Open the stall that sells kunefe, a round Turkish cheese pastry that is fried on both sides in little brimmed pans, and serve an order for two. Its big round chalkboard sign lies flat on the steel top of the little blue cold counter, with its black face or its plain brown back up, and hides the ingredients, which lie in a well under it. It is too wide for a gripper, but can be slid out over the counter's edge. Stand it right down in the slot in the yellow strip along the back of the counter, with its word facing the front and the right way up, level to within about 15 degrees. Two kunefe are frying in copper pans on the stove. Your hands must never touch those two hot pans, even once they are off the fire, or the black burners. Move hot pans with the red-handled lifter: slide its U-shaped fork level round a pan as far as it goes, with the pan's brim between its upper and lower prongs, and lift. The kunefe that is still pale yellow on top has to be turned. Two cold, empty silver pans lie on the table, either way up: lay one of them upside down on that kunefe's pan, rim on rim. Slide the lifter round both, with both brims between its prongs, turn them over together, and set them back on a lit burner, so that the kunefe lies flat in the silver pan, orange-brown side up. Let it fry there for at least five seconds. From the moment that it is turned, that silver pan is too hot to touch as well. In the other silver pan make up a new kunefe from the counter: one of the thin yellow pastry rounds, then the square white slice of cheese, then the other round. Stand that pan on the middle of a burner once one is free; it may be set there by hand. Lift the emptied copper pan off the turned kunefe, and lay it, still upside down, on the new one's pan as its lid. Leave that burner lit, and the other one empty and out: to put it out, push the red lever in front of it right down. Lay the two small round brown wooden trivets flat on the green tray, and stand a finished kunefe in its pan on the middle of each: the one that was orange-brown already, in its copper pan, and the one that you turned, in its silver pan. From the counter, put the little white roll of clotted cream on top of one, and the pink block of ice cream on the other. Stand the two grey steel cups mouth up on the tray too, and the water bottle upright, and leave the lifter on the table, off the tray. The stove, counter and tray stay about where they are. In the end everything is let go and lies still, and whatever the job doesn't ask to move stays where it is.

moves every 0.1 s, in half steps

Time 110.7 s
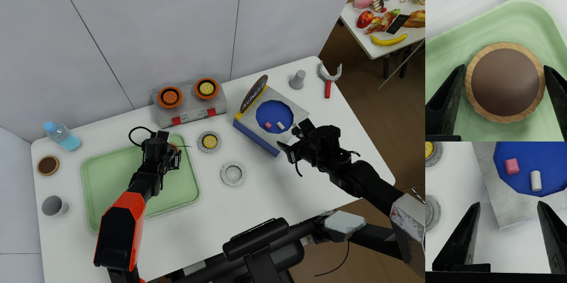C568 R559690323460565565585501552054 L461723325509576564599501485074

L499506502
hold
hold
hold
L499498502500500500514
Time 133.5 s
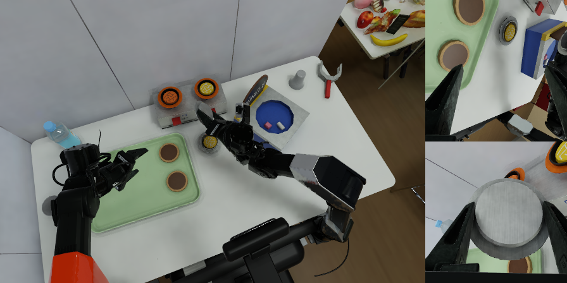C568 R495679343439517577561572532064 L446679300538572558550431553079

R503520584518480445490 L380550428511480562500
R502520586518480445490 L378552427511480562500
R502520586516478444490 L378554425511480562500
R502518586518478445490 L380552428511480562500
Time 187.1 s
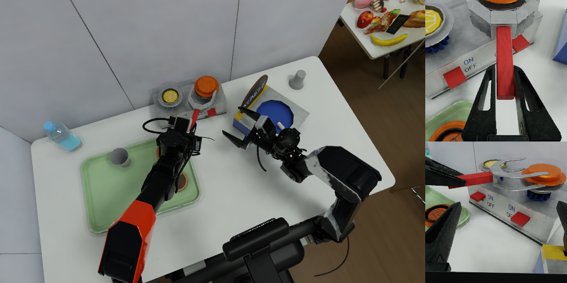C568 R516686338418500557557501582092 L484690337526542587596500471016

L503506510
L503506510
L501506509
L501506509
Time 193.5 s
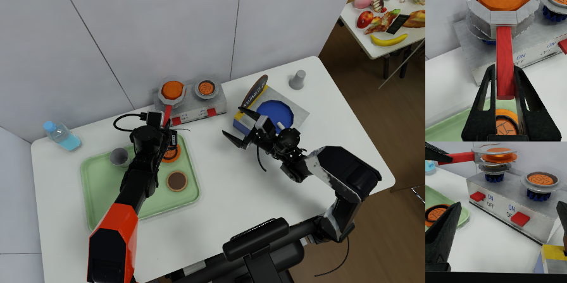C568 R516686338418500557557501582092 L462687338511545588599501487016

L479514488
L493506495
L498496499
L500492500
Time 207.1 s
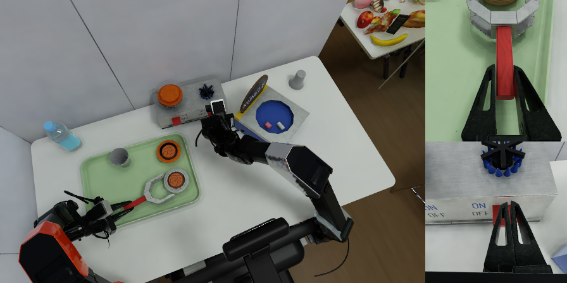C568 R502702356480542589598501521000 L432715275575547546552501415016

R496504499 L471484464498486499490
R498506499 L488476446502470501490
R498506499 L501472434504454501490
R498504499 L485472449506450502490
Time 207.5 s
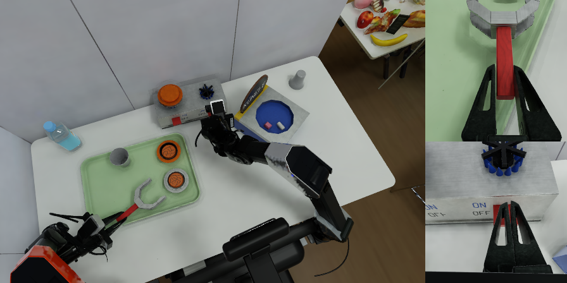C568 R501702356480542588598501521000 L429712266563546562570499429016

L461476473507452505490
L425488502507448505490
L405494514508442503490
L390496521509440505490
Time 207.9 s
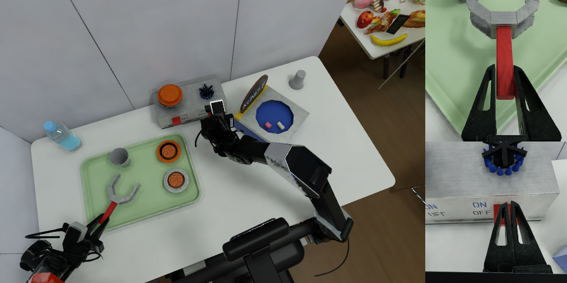C568 R501702356480542588598501521000 L413711266535543583592499461016

L387498524508438507490
L384504532506436507490
L379508538508430503490
L375516550508426501490
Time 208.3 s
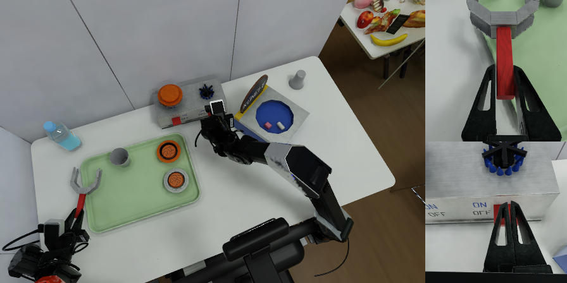C568 R501702356480542588598501521000 L392710272497541591600503502016

L375526556507424498490
L400532550506440500490
L434536540503460499490
L466544522501480498490
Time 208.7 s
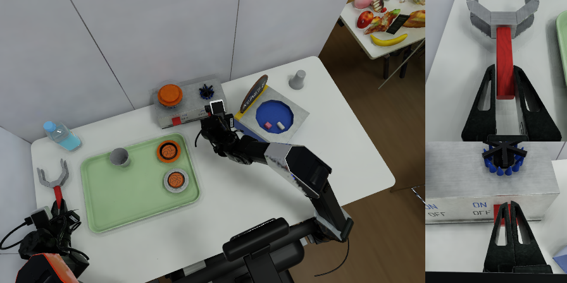C568 R501702356480542588598501521000 L374716280463538585592501540016

L487544512502494501490
L497540503
L501536498
L498516499
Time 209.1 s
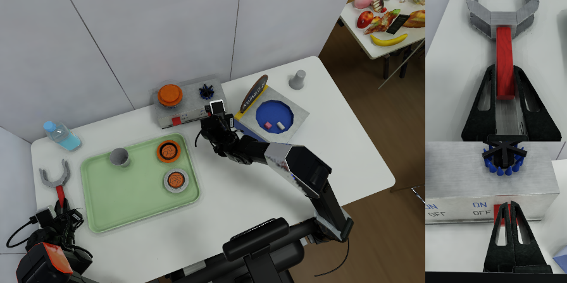C568 R501702356480542588598501521000 L373723281462538585591500541016

L497504501
hold
hold
L497496501
L497496501
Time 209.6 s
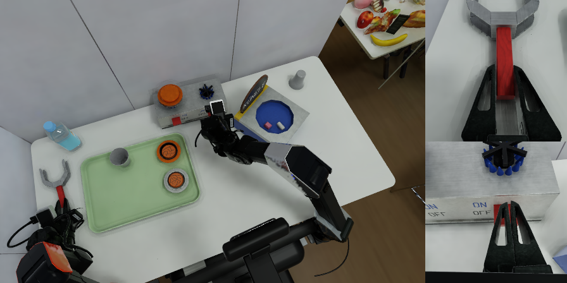C568 R501702356480542588598501521000 L373723281462538585591500541016

hold
hold
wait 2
L500500500500500500527
L500500500500500500527
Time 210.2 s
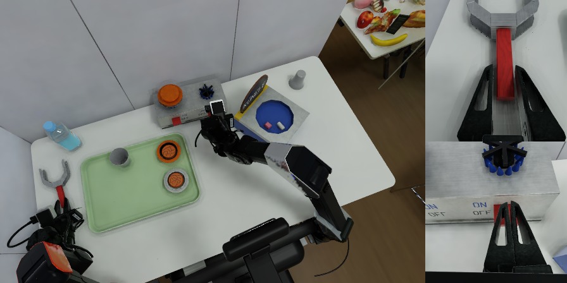C568 R501702356480542588598501521000 L373722281462537585591501541029

L500500500498500499521
hold
hold
hold
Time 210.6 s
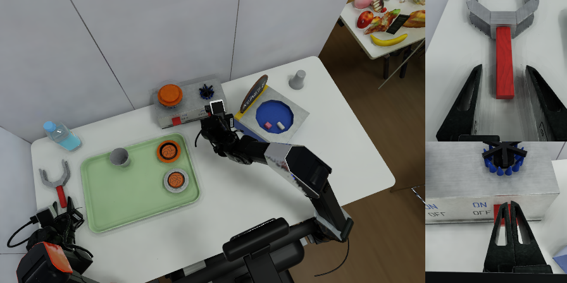C568 R501702356480542588598501521000 L373723281462538584591500541041

hold
hold
hold
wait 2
R499508504
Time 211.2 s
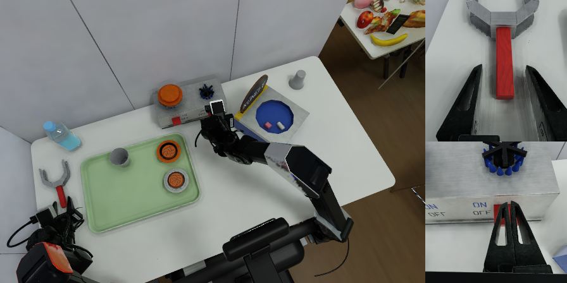C568 R501703356480542588598501521000 L373723281462538584591500541041

R498514506
R497530514
R496540518
R499544515
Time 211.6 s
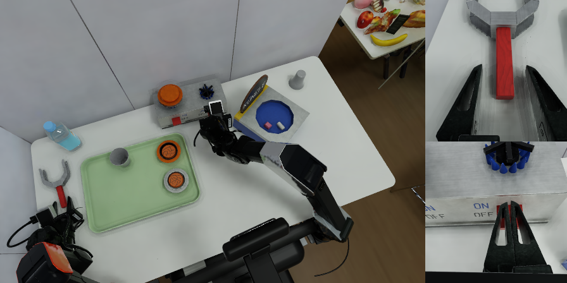C568 R500707358480542589598502521000 L373723281462538584591500541041

R504542508
R503532503
R503528503
R504530501
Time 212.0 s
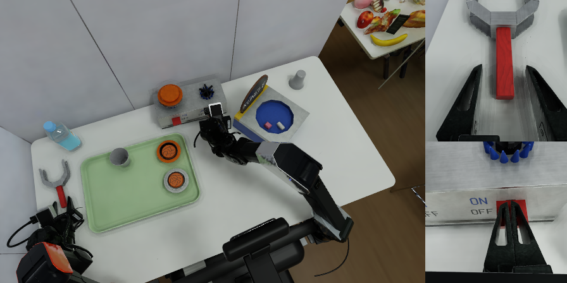C568 R500711359479541589598503521000 L373723281462538584591500541041

R504536500
R504532500496500494500
R504524500496500494500
R504516500
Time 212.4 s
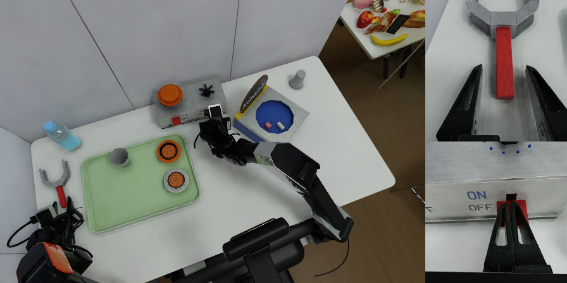C568 R499714359480541589598502521000 L373723281462538584591500541041

R504514500
R504514500
R504512500
R504510500
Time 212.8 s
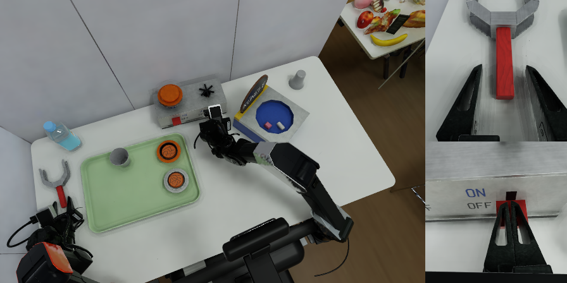C568 R500714359480542589598502521000 L373723281462538584591500541041

R504506500
R503504499
R503504499
R503504499
R503504499
R502504501
hold
R502504501
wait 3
R505488493500500500528 L502484494500500500525
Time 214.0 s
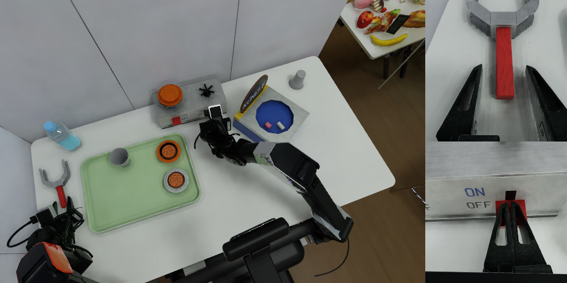C568 R500715359480542588598501521004 L374723281462539584591500541046

R506474485500500500528 L503468491500500500525
R516444468498498499519 L507434494501500503514
R520416456497496501500 L507410498
R544396450490490503500 L507396539500498504500
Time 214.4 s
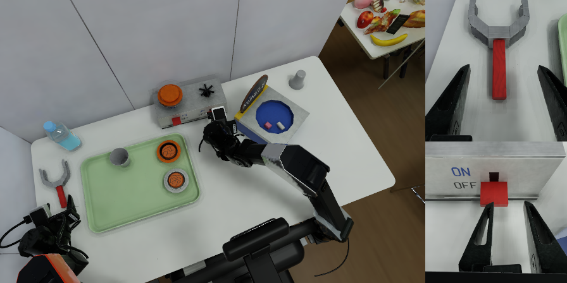C568 R506712352482551584597495524026 L375713280462541583591499542065

R566386454485484505500 L506394577499496504500
R588388458482484502500 L512388611498500499500
R596392461482486502500 L511386619497498497500
R607408459478484501500 L510384623496498499500
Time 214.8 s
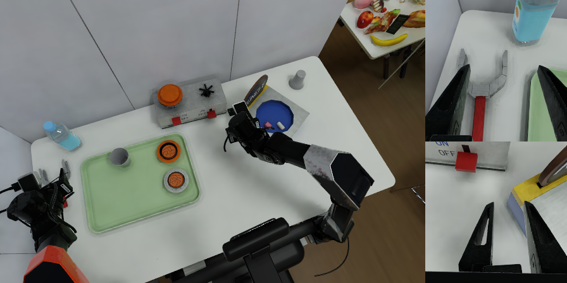C568 R524700342477568570593495536026 L376693299459545579589500546065

R621422462477482498500 L511390626496498499500
R629446475480482497500 L507404618495498496500
R624462486481484499500 L506420611493498495500
R609472517482488497500 L498458585495498496500
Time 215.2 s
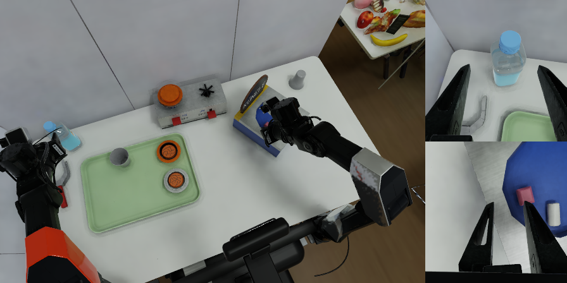C568 R549696336474583548587498550026 L377673320458548577588501547065

R595474544484488496500 L495490566
R558482551496494500500 L492518540
R533498542501498503500 L492526523
R506500524506496502500 L495520509
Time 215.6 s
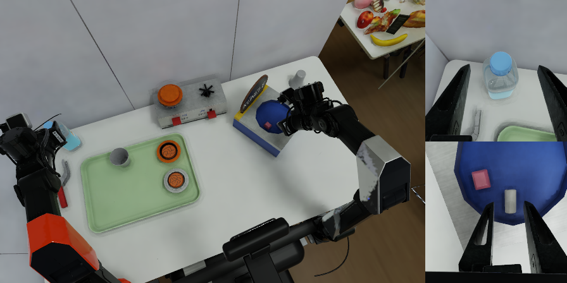C568 R561698341474589538584502554026 L376674326459549577588501547065

R499496519508500503500 L497510503
R493488514509500503500 L499506502
R491482514511500504500 L499504502
R491478514511500504500
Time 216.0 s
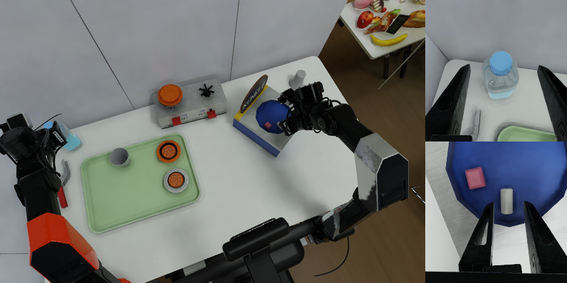C568 R562700341474589537584502554026 L376674327459549577588501547065

R491478514511498504500
R491476514511498504500
R491476514511500504500
R494480511509500503500
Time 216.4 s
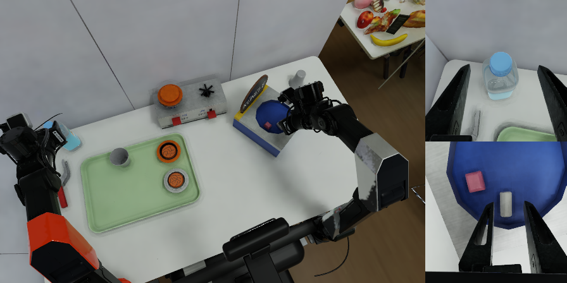C568 R561699343474588539584501554026 L376675327459549577588500547065

R495484507508498503500
R497490503
R497496501
hold
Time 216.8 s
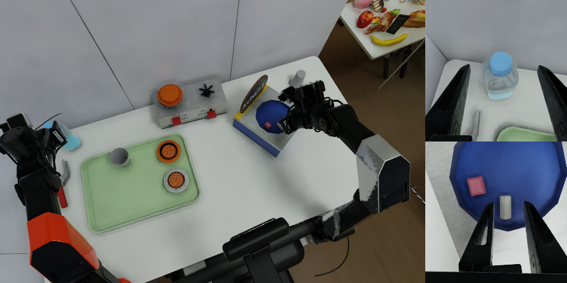C568 R561697343473587541584501554026 L376675327459549577588500547065

hold
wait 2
R500512500
R500522500
R499544497
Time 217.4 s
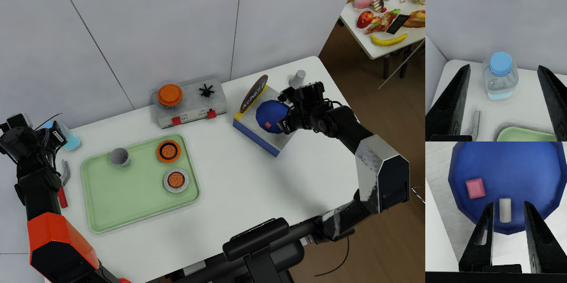C568 R561699344472586543584501554026 L376675327459549577588500547065

R499560497498498499500
R501554496
R502544494
R501524496
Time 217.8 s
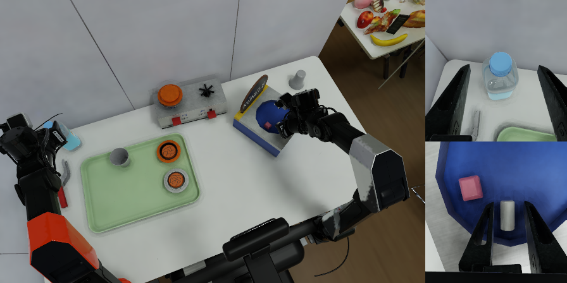C568 R560706343472586542584501555026 L376675327459549577588500547065

R501514498
R500506500
R500506500
R501506498
R501508498
R500506500
R500504500
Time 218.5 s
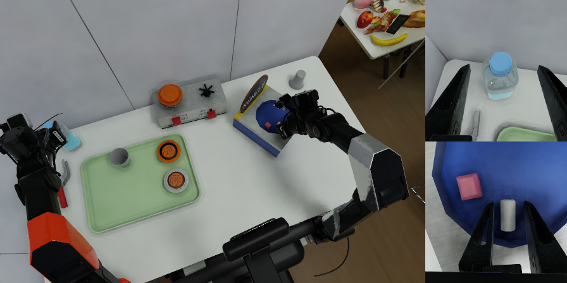C568 R561708343472586542584501555026 L376675327459549577588500547065

hold
hold
hold
R500500500500500500480
R500500500500500500480
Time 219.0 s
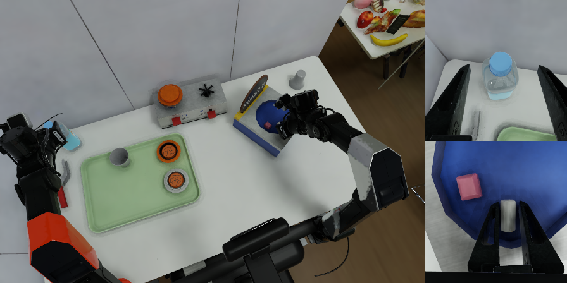C568 R561708343472587542584501555015 L376675327459549577588500547065

R500500500500500500490
R500500500500500500494
R500500500500500500494
R500500500500500500494
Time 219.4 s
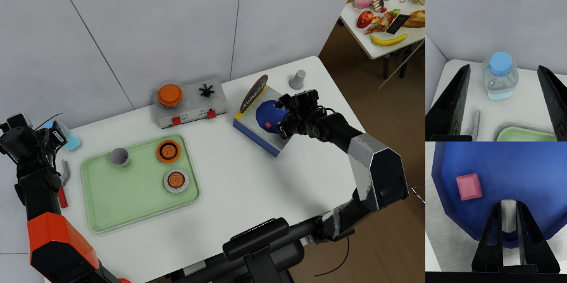C568 R561708343472587542584501555013 L376675327459549577588500547065

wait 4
R502486501
R502472501
R501448503
R501430503
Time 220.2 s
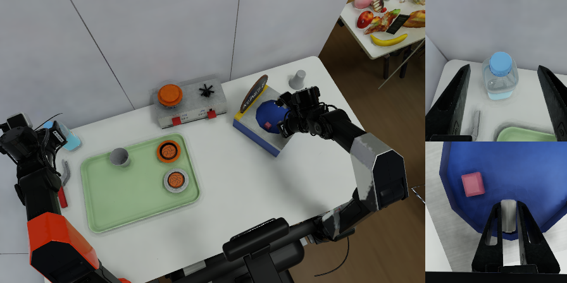C568 R561703343473588539583501555013 L376675327459549577588500547065

R473446498506496502490
R445470494509492505490
R399492480508484507490
R372496476509482510490
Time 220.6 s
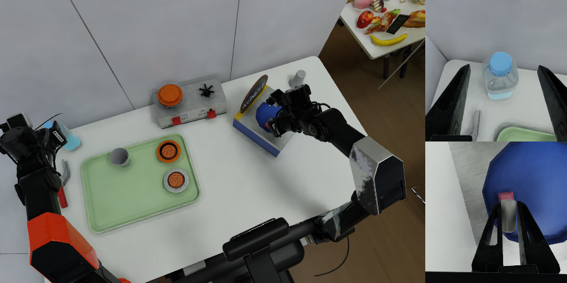C568 R547697341467584542580502560013 L376675327459549577588500547065

R355500472508478512490
R354500474509476510490
R351500475509476510490
R350500474509478510490
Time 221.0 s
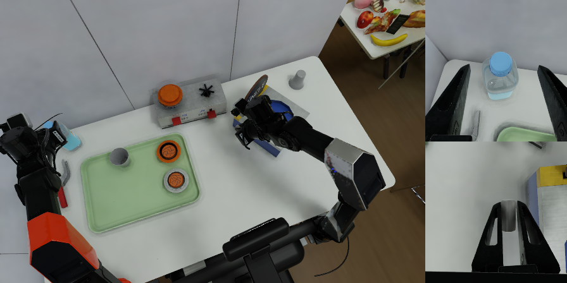C568 R519697335454579541569503572013 L376675327459549577588500547065

R350504474510478512490
R350508474510478512490
R351520475509478510490
R351532475509478510490
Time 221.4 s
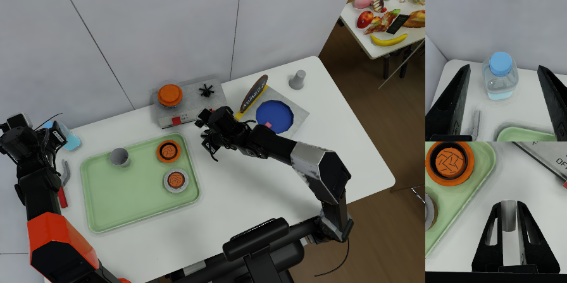C568 R490699330442572538558503582013 L376675327459549577588500547065

R363544477509480510490
R376554478509482510490
R392552481507484509490
R400548482506484507490
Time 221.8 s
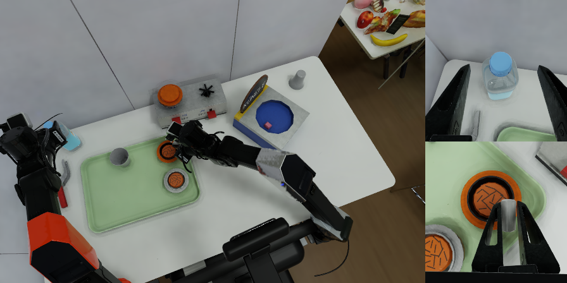C568 R467707325434566534547502588013 L376675327459549577588500547065

R435548491505490504490
R467548496503496503490
R492538499
R499526502
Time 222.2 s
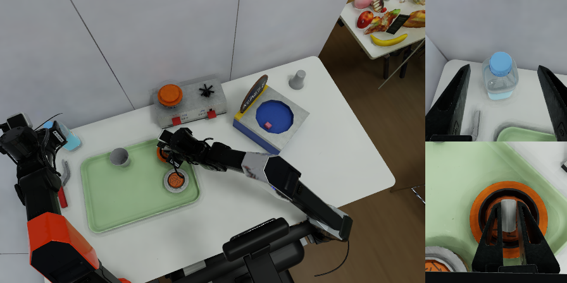C568 R461715324431564533544501590013 L376675327459549577588500547065

R501510503
R501504503
hold
hold
R499498502500500500514
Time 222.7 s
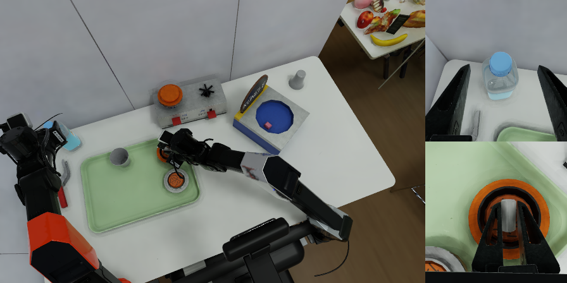C568 R461716324431565533544501590013 L376675327459549577588500547065

R501500503500500500511
R499500502500500500509
hold
hold
